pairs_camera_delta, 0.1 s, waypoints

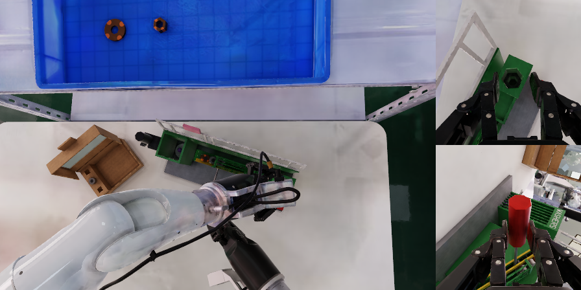R -29 160 760, -57 -58 59, -57 -24 -79, 21. L 145 92 684, 65 -5 76, 15 99 -6, 37. Camera 870, -11 -10 -99

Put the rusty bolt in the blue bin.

R: position x=+1 y=+0 z=+1 rotation rx=+0.0 ry=+0.0 rz=-0.1 grip=-21 | L: position x=-12 y=-1 z=-14 rotation rx=+0.2 ry=+0.0 rz=+0.3 grip=+1
